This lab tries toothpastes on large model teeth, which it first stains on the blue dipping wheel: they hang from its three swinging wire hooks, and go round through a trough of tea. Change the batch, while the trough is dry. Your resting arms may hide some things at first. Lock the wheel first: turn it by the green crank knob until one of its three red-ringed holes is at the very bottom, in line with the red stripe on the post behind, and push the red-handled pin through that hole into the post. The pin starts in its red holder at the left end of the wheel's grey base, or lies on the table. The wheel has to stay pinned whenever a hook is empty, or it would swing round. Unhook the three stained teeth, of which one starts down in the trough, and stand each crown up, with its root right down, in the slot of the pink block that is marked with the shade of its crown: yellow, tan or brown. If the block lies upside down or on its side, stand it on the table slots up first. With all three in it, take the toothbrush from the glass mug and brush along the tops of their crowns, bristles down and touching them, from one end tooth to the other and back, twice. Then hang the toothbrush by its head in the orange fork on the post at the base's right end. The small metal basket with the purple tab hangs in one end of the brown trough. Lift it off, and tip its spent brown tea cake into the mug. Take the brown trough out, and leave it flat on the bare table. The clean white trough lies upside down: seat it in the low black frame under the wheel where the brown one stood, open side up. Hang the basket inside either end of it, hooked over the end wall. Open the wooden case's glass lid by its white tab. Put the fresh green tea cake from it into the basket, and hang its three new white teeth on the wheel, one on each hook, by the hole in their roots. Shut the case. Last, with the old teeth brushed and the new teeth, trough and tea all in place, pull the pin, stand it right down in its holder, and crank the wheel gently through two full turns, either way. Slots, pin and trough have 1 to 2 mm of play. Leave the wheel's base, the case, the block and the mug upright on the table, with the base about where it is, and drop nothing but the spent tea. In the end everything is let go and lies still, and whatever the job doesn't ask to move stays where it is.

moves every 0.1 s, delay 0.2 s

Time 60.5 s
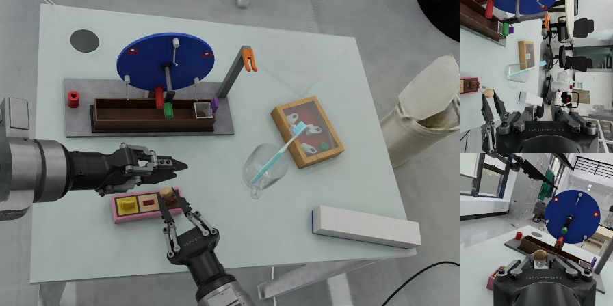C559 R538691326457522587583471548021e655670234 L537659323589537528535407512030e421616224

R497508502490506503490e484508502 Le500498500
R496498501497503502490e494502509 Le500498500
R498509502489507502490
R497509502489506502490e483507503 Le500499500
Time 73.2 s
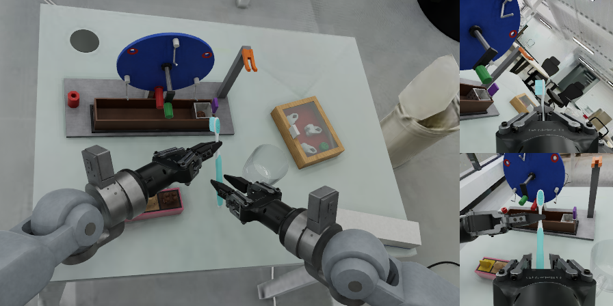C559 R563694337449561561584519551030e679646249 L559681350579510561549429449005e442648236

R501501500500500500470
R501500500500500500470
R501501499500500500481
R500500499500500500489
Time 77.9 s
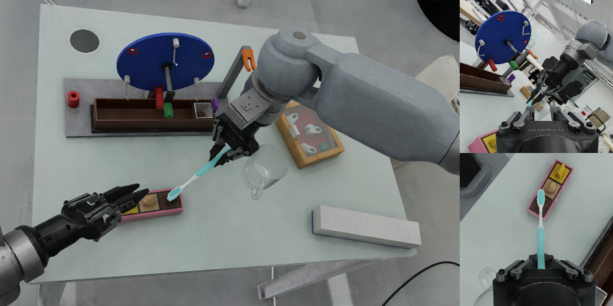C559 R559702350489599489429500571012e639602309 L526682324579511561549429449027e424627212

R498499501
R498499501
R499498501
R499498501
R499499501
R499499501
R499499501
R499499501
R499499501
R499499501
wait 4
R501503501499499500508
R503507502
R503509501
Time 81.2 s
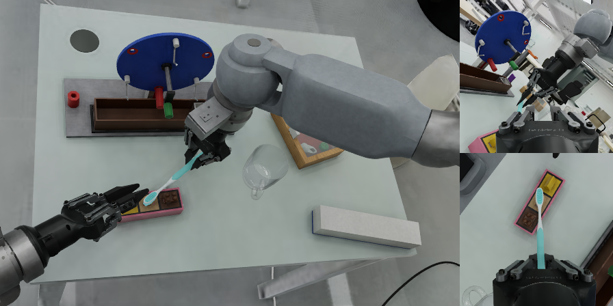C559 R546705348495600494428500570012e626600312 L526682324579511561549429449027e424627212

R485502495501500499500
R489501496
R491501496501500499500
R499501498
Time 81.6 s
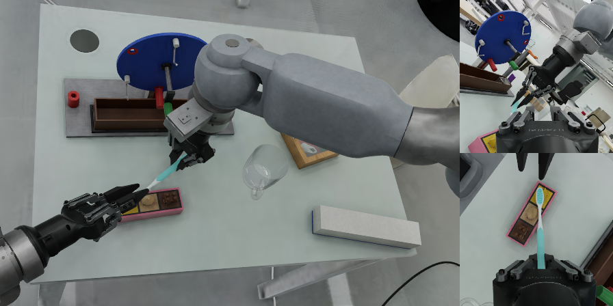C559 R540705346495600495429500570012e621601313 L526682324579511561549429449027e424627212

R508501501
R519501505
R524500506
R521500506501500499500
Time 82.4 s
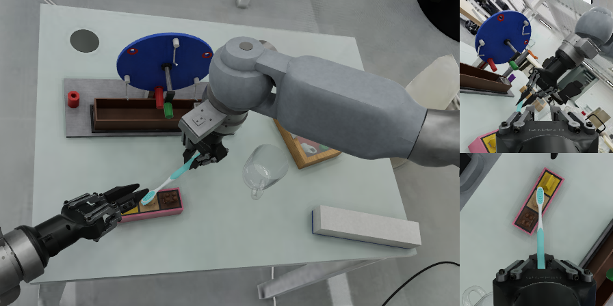C559 R547705348497600497429500570012e626600312 L526682324579511561549429449027e424627212

R516499504
R515499504
R509499502
R508500501501500499500
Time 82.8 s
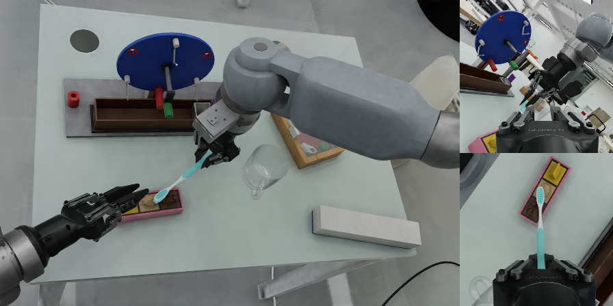C559 R554705350498600497429500570012e630599312 L526682324579511561549429449027e424627212

R508501501e502493500
R509502501501499498500e502493500
R507501501
R506501500
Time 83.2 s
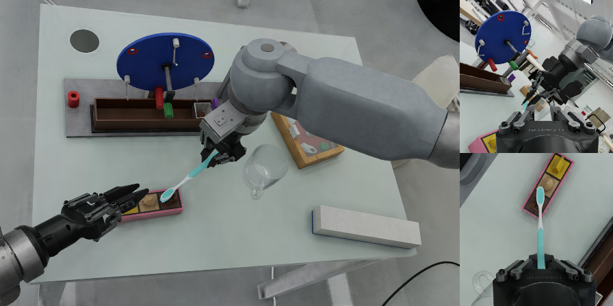C559 R556705351499600499429500570012e632597312 L526682324579511561549429449027e424627212

R507500501
R508500501
R505500500
R503500499
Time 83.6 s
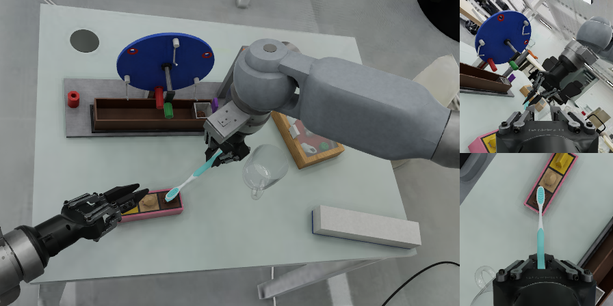C559 R558705351500600499428500570012e632597311 L526682324579511561549429449027e424627212

hold
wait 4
R495501499501500500500
R490501497
R481500494
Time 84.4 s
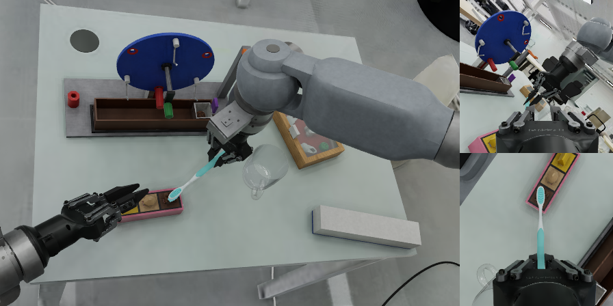C559 R559705351500600499428501570012e632596311 L526682324579511561549429449027e424627212

R476499493
R478500494501500499500
R484501496
R486502496501500499500
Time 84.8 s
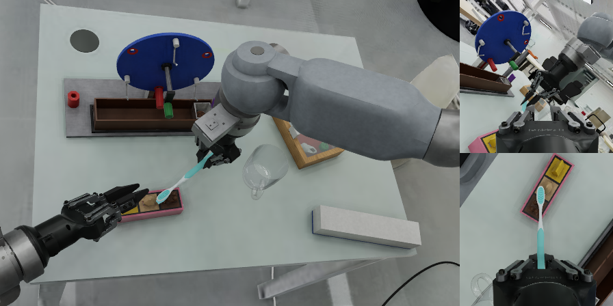C559 R552705350500600500428500570012e628597312 L526682324579511561549429449027e424627212

R487502497
R482501495
R479500494
R480500494501501499500
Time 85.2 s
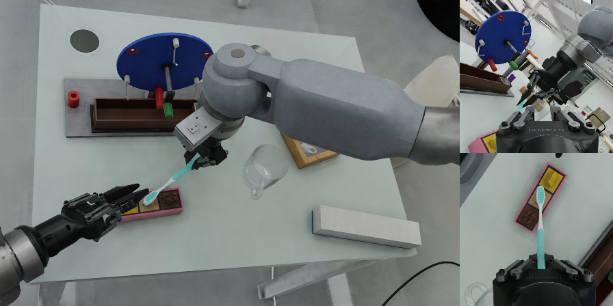C559 R547705348502600502428500570012e623597313 L526682324579511561549429449027e424627212

R484501495
R487501496501500499500
R489501497
R498501500
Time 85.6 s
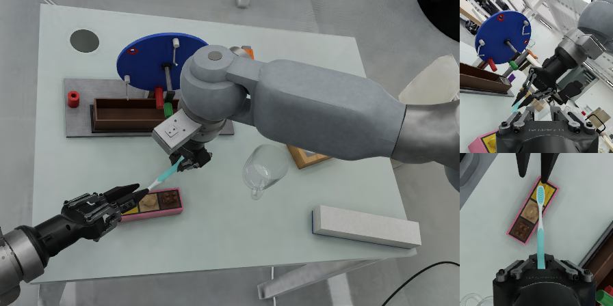C559 R540705346503600503429500570012e618598313 L526682324579511561549429449027e424627212

R508501502
R518500505
R522500506
R519500506501500499500
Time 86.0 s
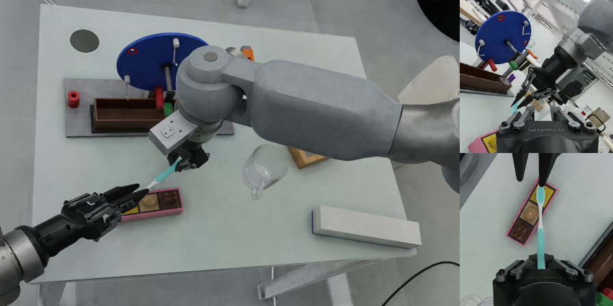C559 R541705346503600503429500570012e617597313 L526682324579511561549429449027e424627212

R514501504502500498500
R511501502
R512500503501500499500
R516500505
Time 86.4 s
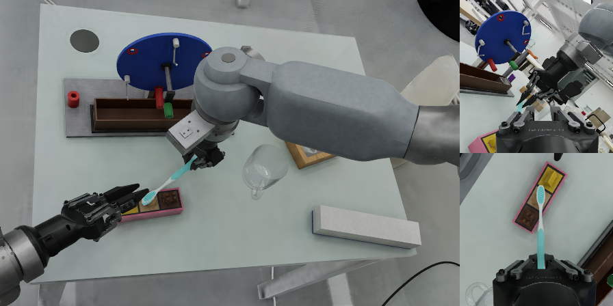C559 R547705348505600505428500570012e622596313 L526682324579511561549429449027e424627212

R515499504
R514499504
R508499502
R506500502501500499500
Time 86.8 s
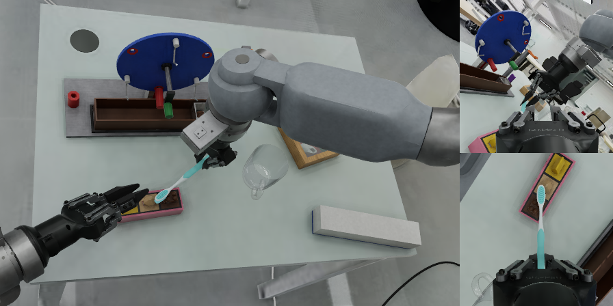C559 R553705350506600505429501570012e626595313 L526682324579511561549429449027e424627212

R506501502
R507501502501500499500
R505501502
R505501501
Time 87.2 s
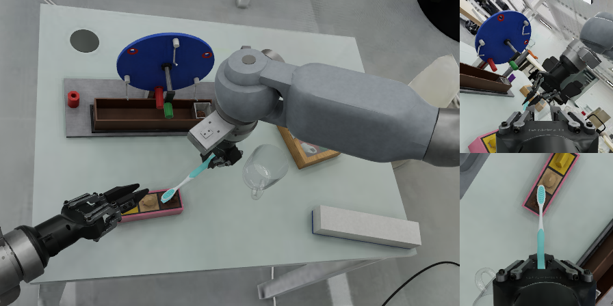C559 R557705351507600506428501570012e628595312 L526682324579511561549429449027e424627212

R506500502
R507500502501500499500
R503500502
hold
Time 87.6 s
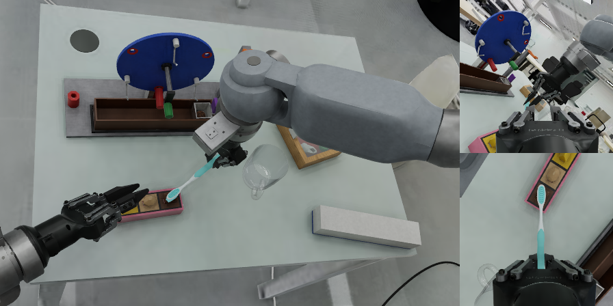C559 R559705351508599507428501570012e629594312 L526682324579511561549429449027e424627212

hold
hold
R500491501501502502490
R501481502501504503490
R501480506503511511489
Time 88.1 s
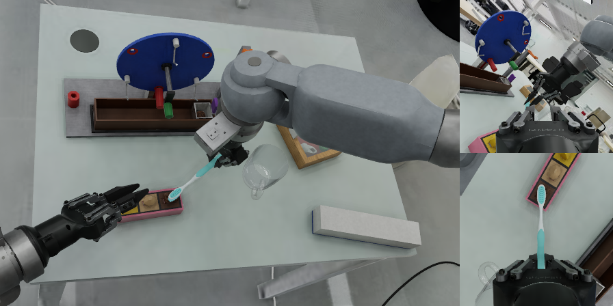C559 R559705351508599507429500570012e631594312 L526682324579511561549429449027e424627212

R500485511505517517489
R505490511505520520489
R504490509505521522490
R505489509505522522490
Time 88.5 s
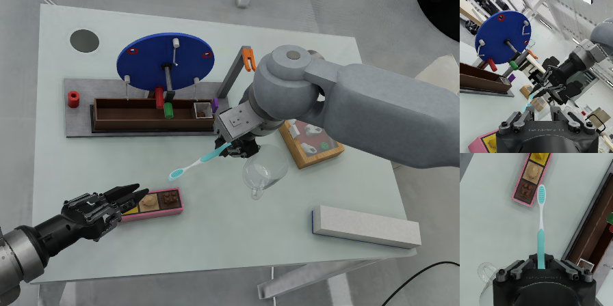C559 R561697357489598515447482583012e646596307 L526682324579511561549429449027e424627212

R504489509505522522490
R503489509506522522490
R505490510505523522490
R504491509505522523490
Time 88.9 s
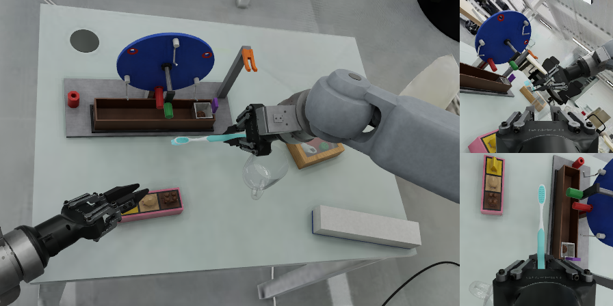C559 R563693362469591529480464591012e663604297 L526682324579511561549429449027e424627212

R505492510506522522490
R505496509505522522490e520524470
R504498509505522522490e515522473
R506501510505522521490
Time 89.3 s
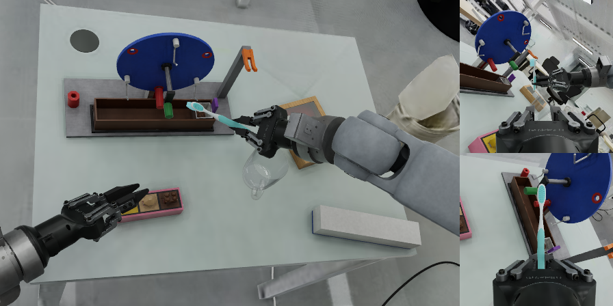C559 R566689367455574549523456587012e675616284 L526682324579511561549429449027e424627212

R505503509505521522490
R505505510505522522490
R506507510505522522490
R504507510505522522490
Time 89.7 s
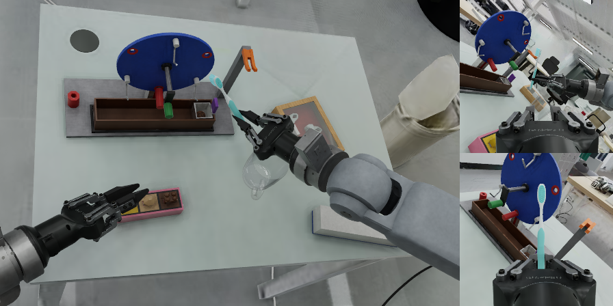C559 R570688372453553571562463569012e678627275 L526682324579511561549429449027e424627212

R507508512505522522490
R505507511505521521490
R506508511505521520490
R504507509503517517490
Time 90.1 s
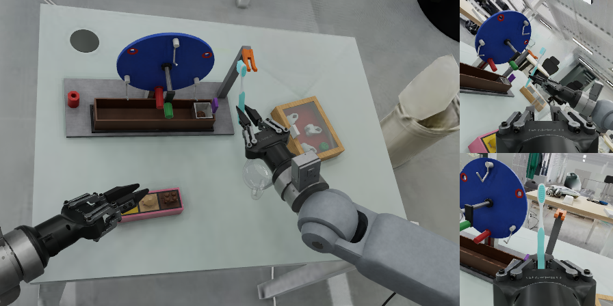C559 R572690376465533588589482542012e673640270 L526682324579511561549429449027e424627212

R503506507502513512490
R503503505501507506490
R500502502e495508495
R502500501e499504495
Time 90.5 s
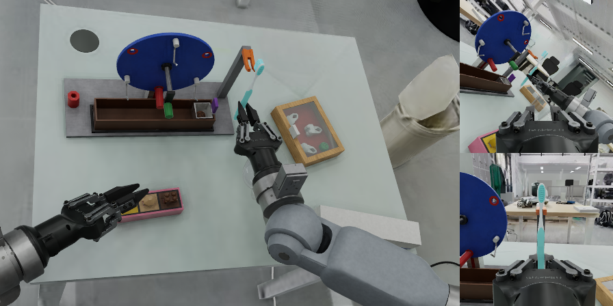C559 R573692379479522595598501521012e665651267 L526682324579511561549429449027e424627212

hold
hold
hold
hold
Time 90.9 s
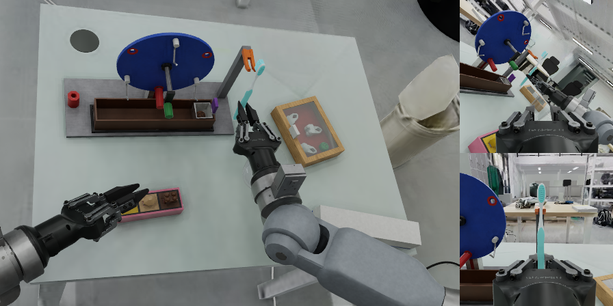C559 R574692379480522595598501520012e664652267 L526682324579511561549429449027e424627212

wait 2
R498500503
R497500506501499500490
R499500506
R501500507
R498499507
R498499506
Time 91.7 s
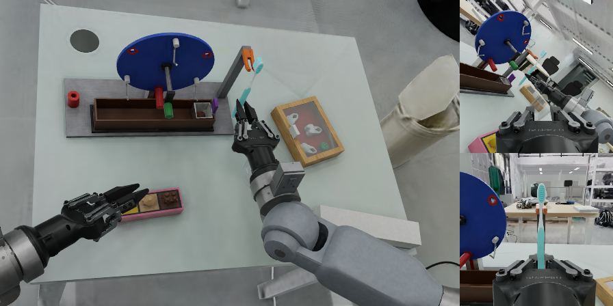C559 R573693381479522595598501522012e663653267 L526682324579511561549429449027e424627212

R500499506
R501500506
R501499506
R502499504
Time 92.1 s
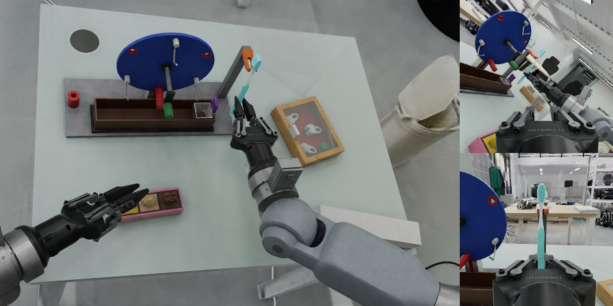C559 R572693383479521595598501522012e662653268 L526682324579511561549429449027e424627212

R503499503
R503500503
R502500505
R500500507
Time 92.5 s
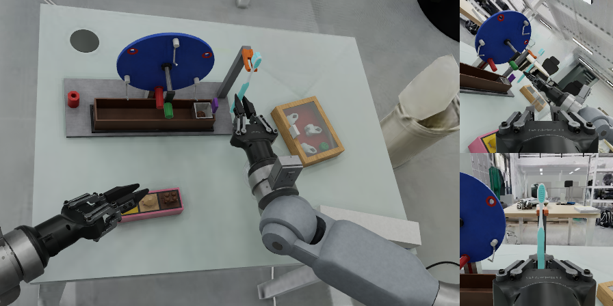C559 R572693383479521595598501522012e661653268 L526682324579511561549429449027e424627212

R501500506
R501500504
R502500502
R502499502
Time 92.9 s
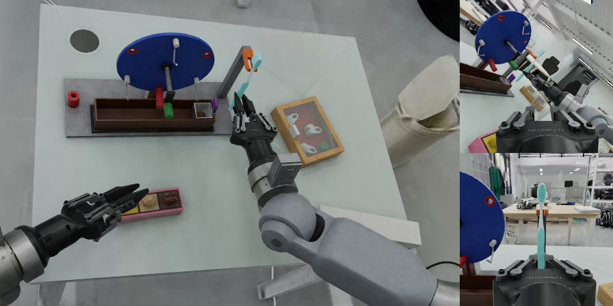C559 R572693385479521595598501522012e661653269 L526682324579511561549429449027e424627212

R502499502
R502499502
R501499502
R501499502
R502500502
R502500502
R501499502
R501499502
R501499501
R501499501
R501499501
R501499501
R501499501
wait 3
R501501498499499499490
R501501495496499499490
R501499493495499499490
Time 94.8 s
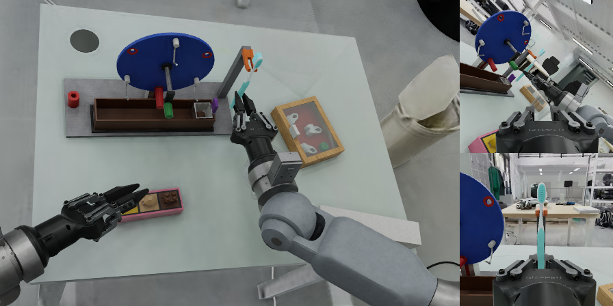C559 R572693385479522595598501521012e661653269 L526682324579511561549429449027e424627212

R499496493496499500490
R499497498
R499498502
R500499503
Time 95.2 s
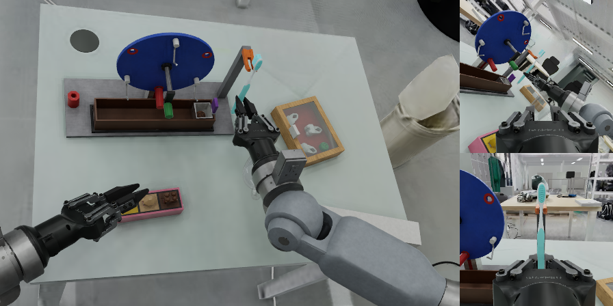C559 R573693383478528594597501522012e663651269 L526682324579511561549429449027e424627212

R501500503
R501501502
R501501502
R500501503
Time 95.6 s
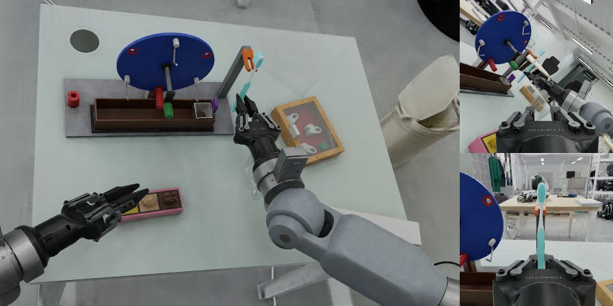C559 R573693384478528594597501523012e663651269 L526682324579511561549429449027e424627212

R498501505
R499501504
R500500502
hold
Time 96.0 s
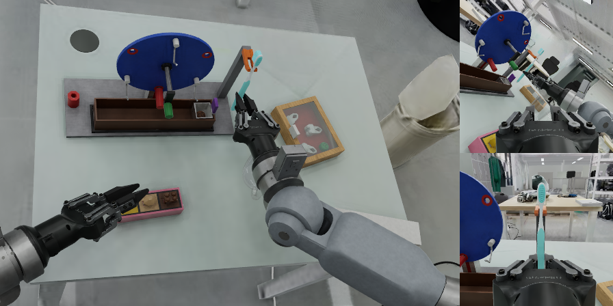C559 R572693385478528594597501523012e662651270 L526682324579511561549429449027e424627212

hold
R499502506
R498503511
R498504511
R498506509
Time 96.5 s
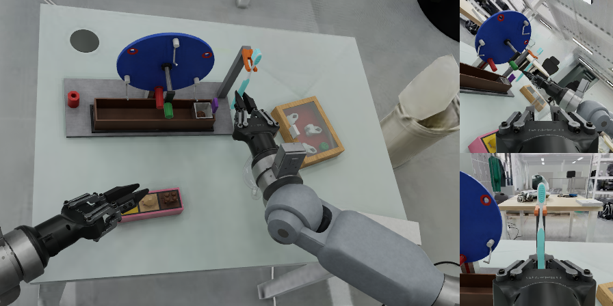C559 R572693387478528593597501523012e662651270 L526682324579511561549429449027e424627212

R499508505
R500509502
R500507500
R501505499
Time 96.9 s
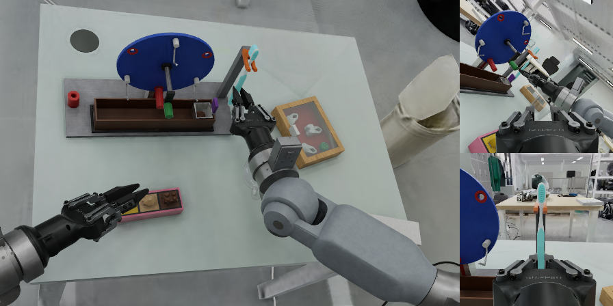C559 R572695390478528594597501523012e659652272 L526682324579511561549429449027e424627212

R501503498499500499523
R500503498499500499523
R500502498500500500519
R499501499500500500506
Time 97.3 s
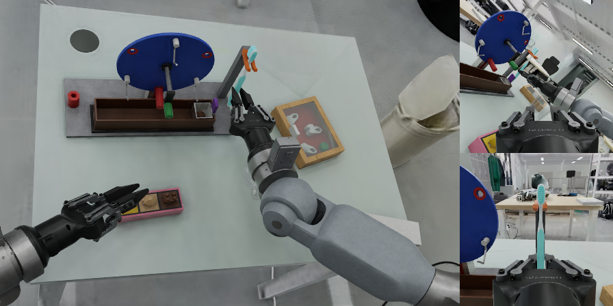C559 R572696390478528593597501522021e659652272 L526682324579511561549429449027e424627212

R499501499
R499502498
R499501498
R499501498
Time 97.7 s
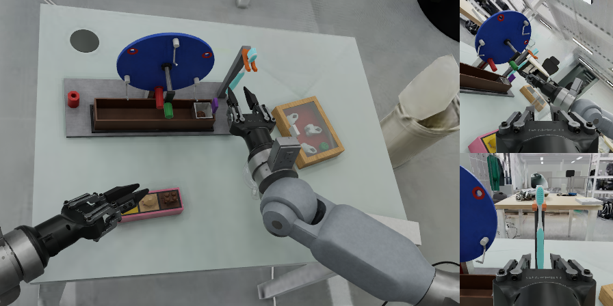C559 R572696390479528594598501522033e659652272 L526682324579511561549429449027e424627212

R498501498
R499498486499500500491
R501494474499500500491
R484497466496501499493
R468502464493502498500
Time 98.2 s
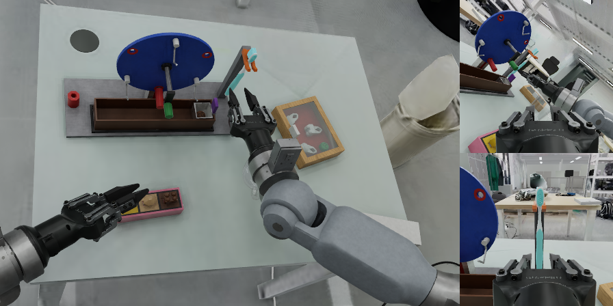C559 R573695386480529594598501521026e659653271 L526682324579511561549429449027e424627212

R467512474495500500500e479519495
R482523486e485517491
R499522495
R501510498
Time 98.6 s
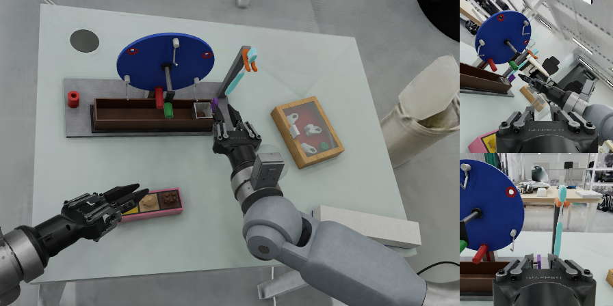C559 R564697377482534592598500520025e656656269 L526682324579511561549429449027e424627212

hold
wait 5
R498503505500501499500
R496505510
R496504511
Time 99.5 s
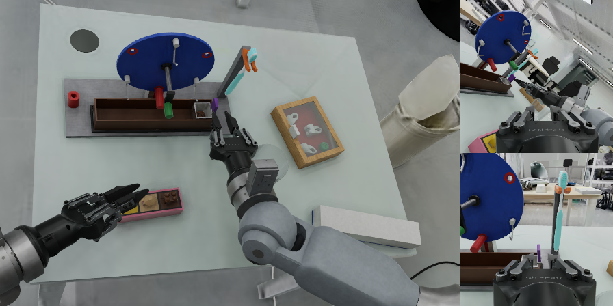C559 R564701376482535592598500519025e655658268 L526682324579511561549429449027e424627212

R499502509
R500502508
R499501508
R499501508
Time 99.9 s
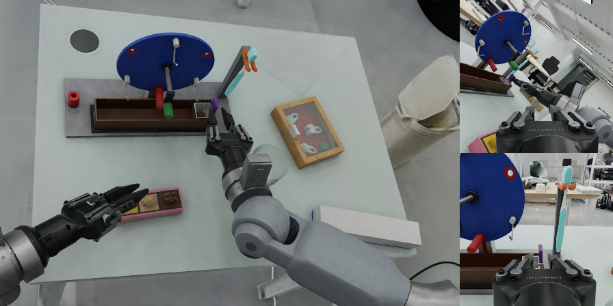C559 R563703379483535592598499518025e652659269 L526682324579511561549429449027e424627212

R499501508
R500501508
R500500505
R501499503
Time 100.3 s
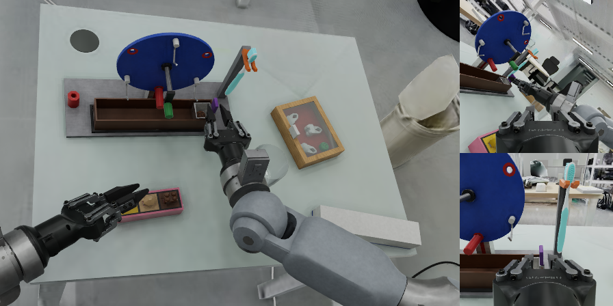C559 R562704382483535592598499519025e651659270 L526682324579511561549429449027e424627212

R501498501500500500475
R501498501500500500475
R500498501500500500485
R500498501500500500494
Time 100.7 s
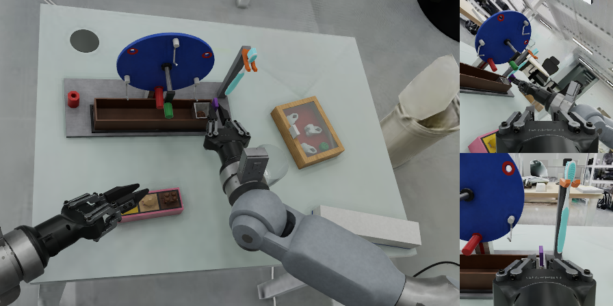C559 R562704383483535592598499518007e650659271 L526682324579511561549429449027e424627212

R500498501500500500494
R500498501500500500494
R500498501
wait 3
R500489501
R500479501
R500471501
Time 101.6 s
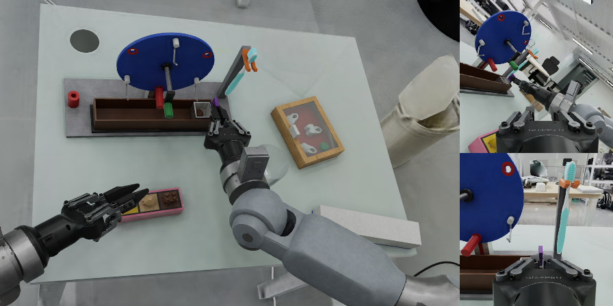C559 R562704383483536592598499518007e650659271 L526682324579511561549429449027e424627212

R500470500
R508473494501493496494
R515474488503486492494
R529475482504479486494
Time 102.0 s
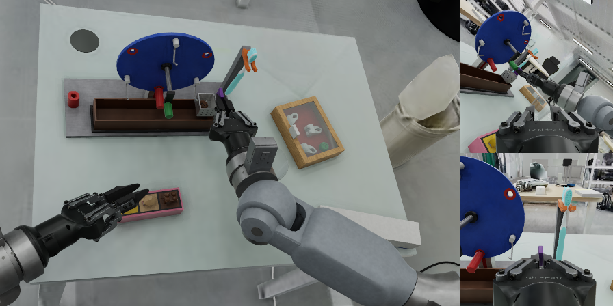C559 R562693382481536592598498521007e655655272 L526682324579511561549429449027e424627212

R531474476504474483494
R537475476505473481494e560442476
R536479475505473482494e549444472
R537488475505474482494
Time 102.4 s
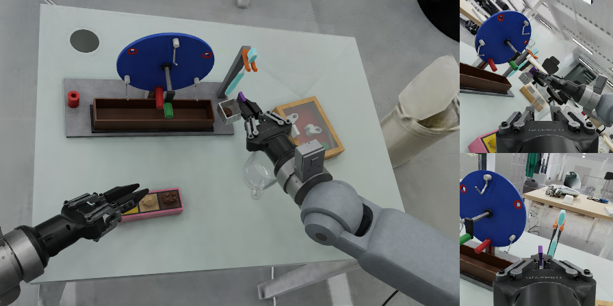C559 R573681374456537582580475554007e678635266 L526682324579511561549429449027e424627212

R538492478506474482494
R537500476505474481494
R539504479505475480494
R525505486511485478494
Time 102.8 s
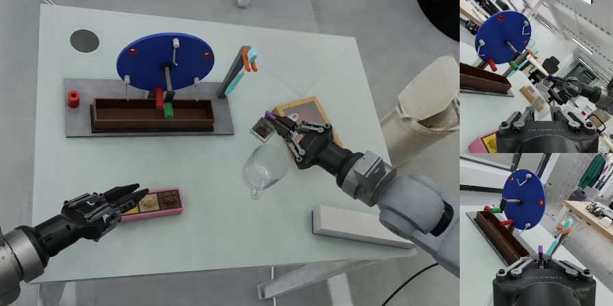C559 R583677365439544565549456575007e691618258 L526682324579511561549429449027e424627212

R511505491518493476494
R492505485520496476494
R488505486521498476494
R485506486521499477494
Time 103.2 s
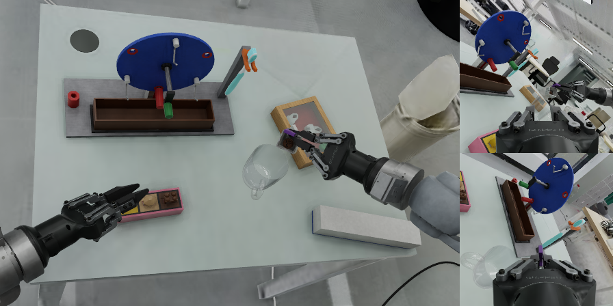C559 R592678360446553566511427567007e694611254 L526682324579511561549429449027e424627212

R484509484521499478494
R485512485520498478494e488529511
R486515485520499477494e483559488
R488517487520500477494
